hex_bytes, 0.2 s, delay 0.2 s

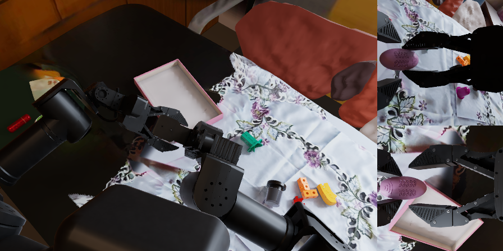R 14 752 446, -16 84 52, 39 -43 82, 38. L -25 744 458, 78 62 -4, -38 43 -82, 61. Camera 876, 0 83 55, 100 0 0

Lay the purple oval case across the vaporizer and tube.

8017F5808807802808FFF8097FE7FB8008008006BD
